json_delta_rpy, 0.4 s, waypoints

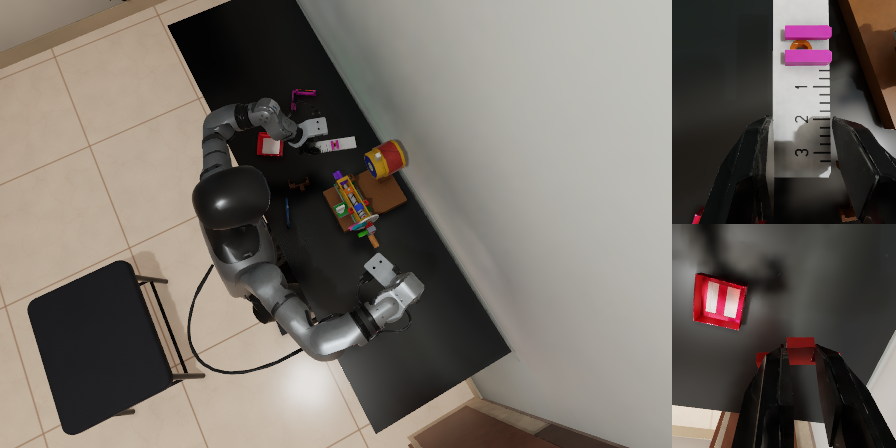R 266 -259 225, 3 13 -99, 96 28 6, 15. L 285 210 116, 53 -15 -83, -29 -96 -1, 35. Camera 87 -322 1257, 12 25 -96, 90 -44 0

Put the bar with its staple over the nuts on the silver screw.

{"right": {"position": {"x": 6.1, "y": 29.0, "z": 2.4}, "rotation": {"roll": 7.4, "pitch": 1.2, "yaw": -1.4}, "grip": 0.00}, "left": {"position": {"x": -5.8, "y": -8.4, "z": 4.7}, "rotation": {"roll": -0.3, "pitch": -0.3, "yaw": -6.0}, "grip": 0.00}}
